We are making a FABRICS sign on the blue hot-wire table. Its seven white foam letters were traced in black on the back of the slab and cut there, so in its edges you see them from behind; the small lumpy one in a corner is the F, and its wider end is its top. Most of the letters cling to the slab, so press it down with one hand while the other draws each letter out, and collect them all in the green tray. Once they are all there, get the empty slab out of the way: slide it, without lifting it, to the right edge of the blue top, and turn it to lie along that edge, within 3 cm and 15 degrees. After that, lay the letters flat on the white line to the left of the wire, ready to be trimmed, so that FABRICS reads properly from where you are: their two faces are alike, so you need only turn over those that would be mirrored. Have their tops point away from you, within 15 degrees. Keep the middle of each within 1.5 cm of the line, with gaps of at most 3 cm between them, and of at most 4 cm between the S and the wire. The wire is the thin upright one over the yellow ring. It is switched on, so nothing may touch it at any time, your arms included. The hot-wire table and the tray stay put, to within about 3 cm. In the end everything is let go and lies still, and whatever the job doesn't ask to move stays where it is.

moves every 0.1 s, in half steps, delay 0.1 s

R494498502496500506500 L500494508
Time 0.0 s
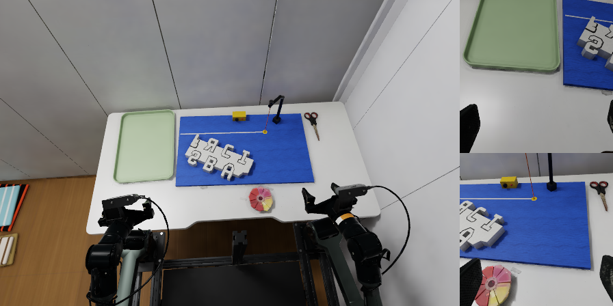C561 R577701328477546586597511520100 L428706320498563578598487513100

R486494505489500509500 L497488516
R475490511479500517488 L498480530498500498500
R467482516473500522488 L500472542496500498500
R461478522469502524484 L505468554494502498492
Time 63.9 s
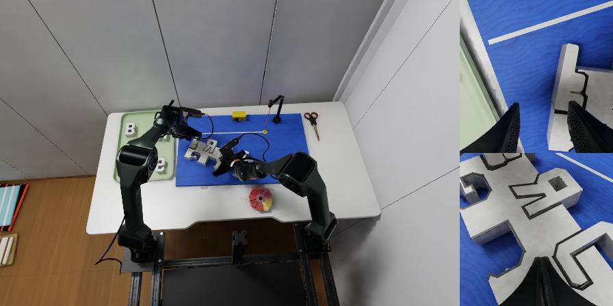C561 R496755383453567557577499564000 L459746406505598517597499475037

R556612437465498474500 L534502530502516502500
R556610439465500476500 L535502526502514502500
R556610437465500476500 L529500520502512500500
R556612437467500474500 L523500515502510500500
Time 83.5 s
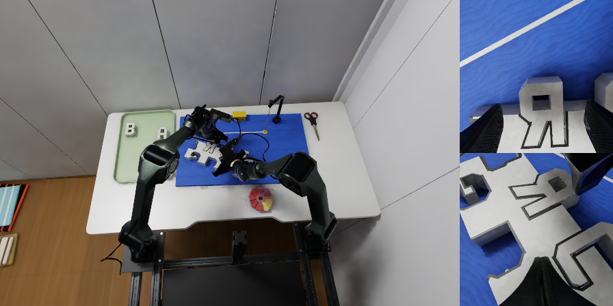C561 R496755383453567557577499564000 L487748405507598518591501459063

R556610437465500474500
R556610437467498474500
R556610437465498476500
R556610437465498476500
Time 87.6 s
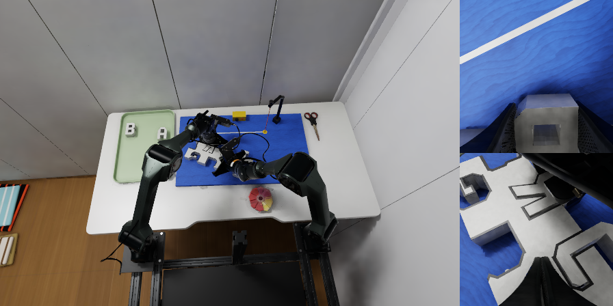C561 R496755383453567557577499564000 L486759407506598518593501462042

R556610437467498474500 L510440509
R556612437465498474500 L510440509
R556612437465500474500 L509440511504500496490
R558610437465500476500 L509450511506500496490
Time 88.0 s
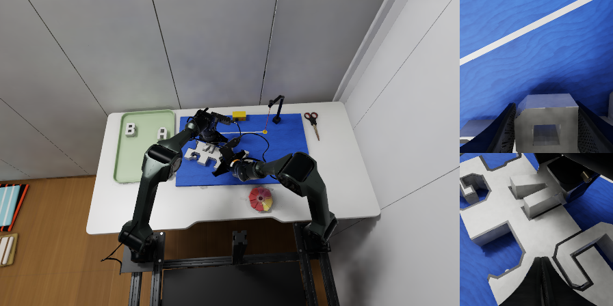C561 R496755383453567557577499564000 L486755406505598516593501463042

R556610437465498474500 L509458511506500496490
R556612437465500476500 L509468511506500496490
R556612437465500474500 L506486508
R556610437465498474500 L504492506
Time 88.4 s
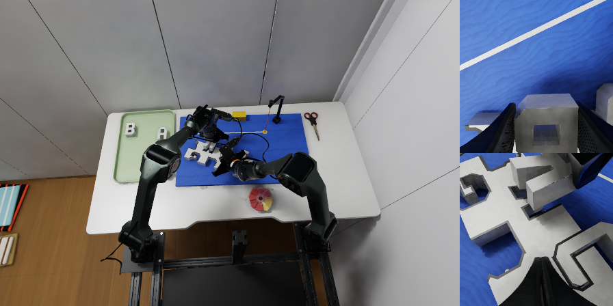C561 R496755383453567557577499564000 L487750407506598518593501463042

R556610437465498474500 L502492506
R556610437465498476500 L502494504
R556610437465498476500
R558612437465500474500
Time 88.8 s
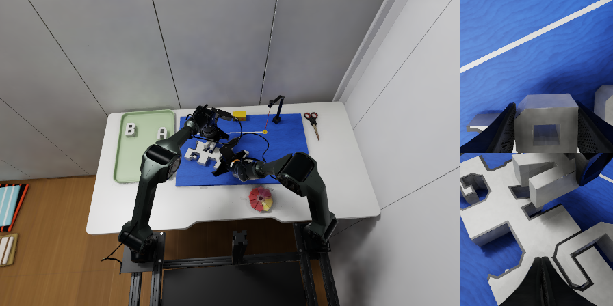C561 R496755383453567557577499564000 L487749408507598519593501463042

R558612437467500474500
R556610437467498474500
R556610437465500474500
R556612437465500474500
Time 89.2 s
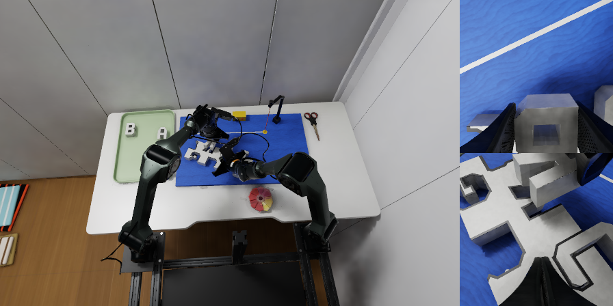C561 R496755383453567557577499564000 L487749408507598519593501463042

R551590447471500478500 L496488500
R545570457475500482500 L490474499
R538546468481502487500 L468472500500496500490
R531524480486502491500 L446476501500490500490
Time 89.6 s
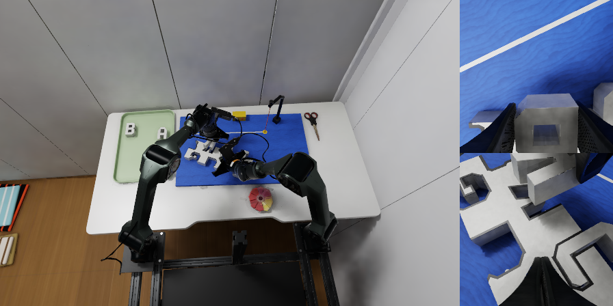C561 R497755382454568557577499564000 L487747407507598519593501462042

R527518484488502493500 L444488501500490500490
R520504493494504496500 L430500498498490500490
R514486503500506500500 L422504499500490500490
R510474509504508502500 L422504501500490498490
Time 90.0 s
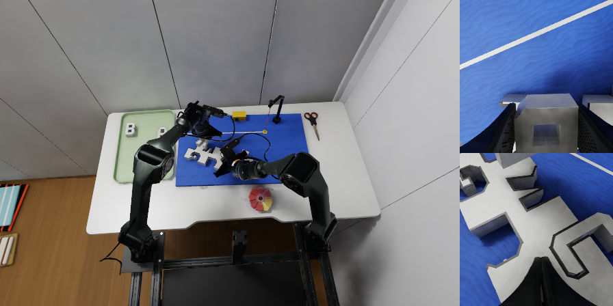C561 R499754381455570556578500563000 L476745406505598518595501467042

R518480503504518502500 L418502503502488498490
R528492496502524500500 L416502503502490498490
R539500490500532498500 L412504501502490498490
R533504492500524498500 L440504502502492498490
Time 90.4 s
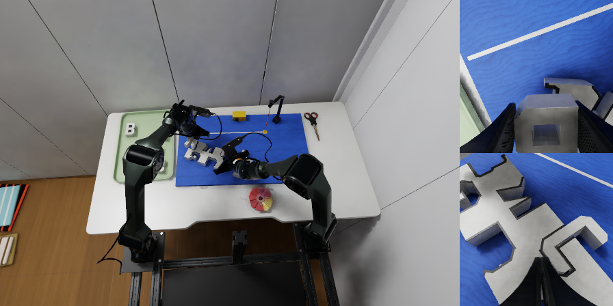C561 R501751382460569561584501554000 L463744406504598518596501473042

R537506490500526496500 L438506502502492498490
R541508488500528496500 L432506500502492498490
R549508487500532496500 L420506499502492498490
R539508488500524496500 L436504500502492498490
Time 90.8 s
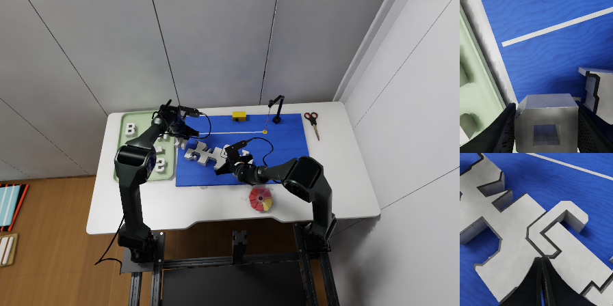C561 R505751380470569566591501541000 L452745406503598519597501477042

R533506492500522496500 L436506502502492498490
R530506494500520496500 L430506500502492498490
R533506492500522496500 L420508499502490498490
R526504496500516496500 L436506500502492500490
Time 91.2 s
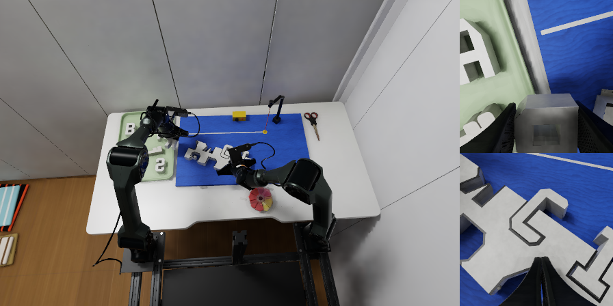C561 R509751378478569568595501530000 L440745406503598519598501481042

R520504497502510494500 L436508500502492500490
R514504499502504496500 L430508500502492500490
R512504501 L418510499502492498490
R510506501 L436508498502492498490
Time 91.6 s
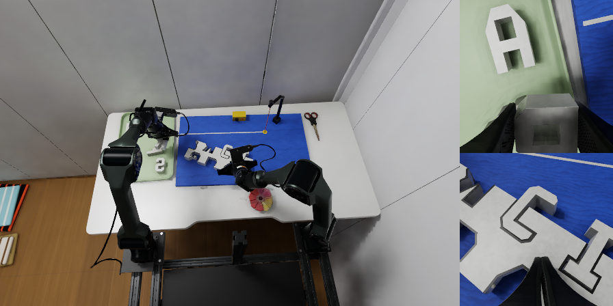C561 R510751378480569569596500527000 L429746406502598519599501485042

R510506499 L434508498502492498490
R508504498 L430510498500492500490
R506504500 L418512499500490500490
R504502500 L436512498500492500490
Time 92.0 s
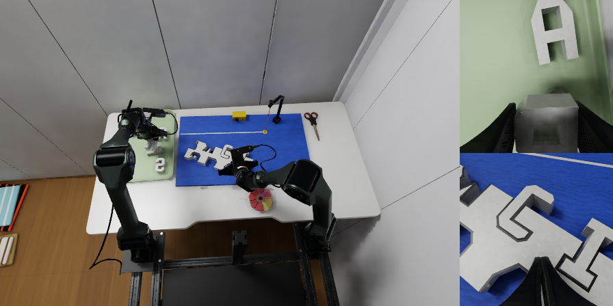C561 R511752378481569570597499526000 L418746405501598520599501489042

L434516500500492498490
L428520500500490498490
L420522499500490498490
L412522497500488500490
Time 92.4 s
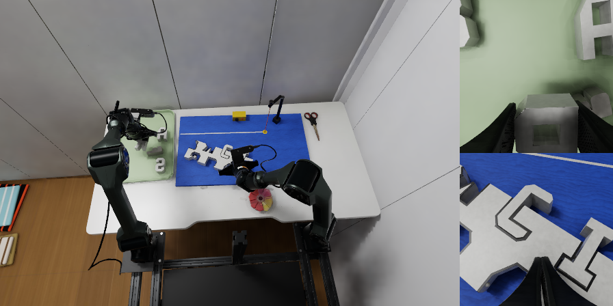C561 R511752378481569570596499526000 L407747405500598520600501494042

L410524497500486500490
L432520498500490498490
L442528499498490498490
L448534499498490498490
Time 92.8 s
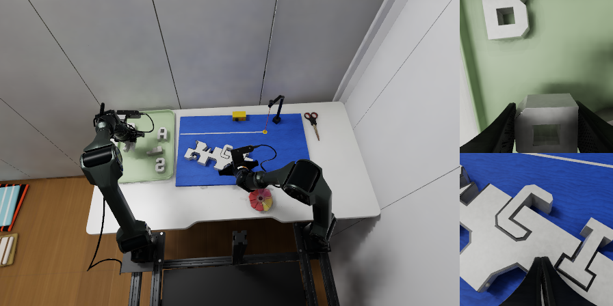C561 R511752378481569570596499526000 L394749405499598521600501500042

L464548498498492498490
L478554497498494498490
L490552501
L496544500
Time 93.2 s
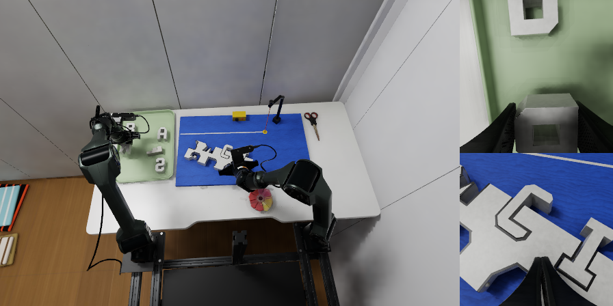C561 R511752378481569570596499526000 L390754405499598520600501502042

L498540498
L498538498
L498536496
L498536496
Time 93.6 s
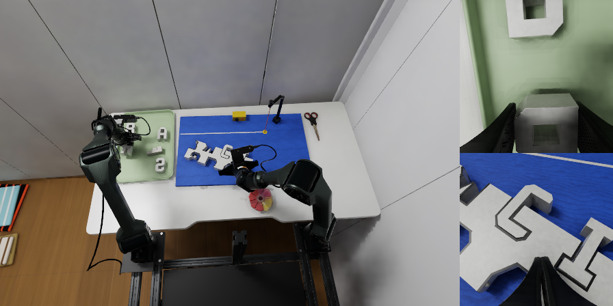C561 R511752378481569570596499526000 L390758405498598520600501503042

L498534496
L498532496
L498530494
L498526494
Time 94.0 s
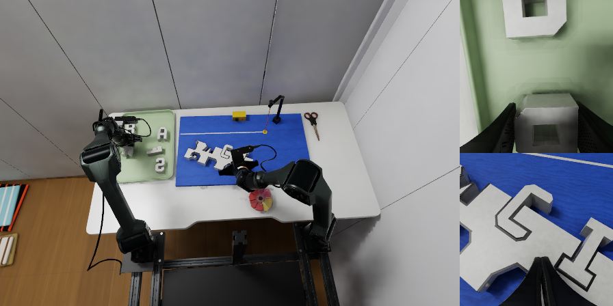C561 R511752378481569570596499526000 L390761405499598520600501503042

L498522494
L498518494
L498518494
L498518494500498498517
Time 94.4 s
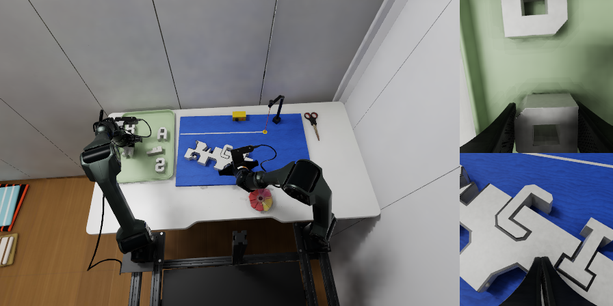C561 R511752378481569570596499526000 L390761405499598520600501503042

L498516496500498500517
L498510498500498500513
L500506498
hold
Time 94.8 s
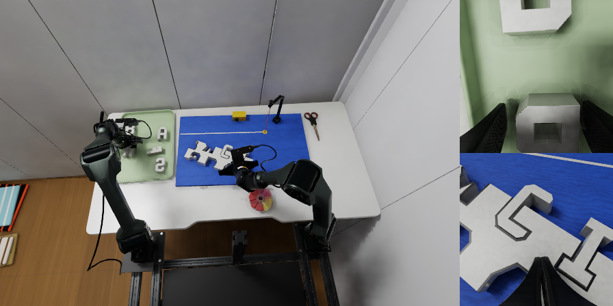C561 R511752378481569570596499526000 L390763405499598520600501503057

hold
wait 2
L500484500
L500468498
L502444498
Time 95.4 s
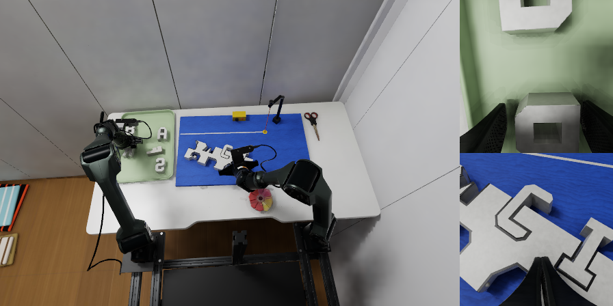C561 R511752378481569570596499526000 L390763405499598520600500503057

L504422498
L526422500500504500500
L548432499500508502500
L570450498500512502500
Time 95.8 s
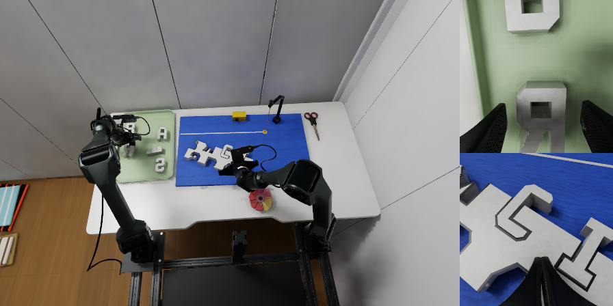C561 R511752378481569570596499526000 L392753404500598520600500504057

L586464497500514502500
L581476493498512500500
L581478493498510500500
L583478493500510502500
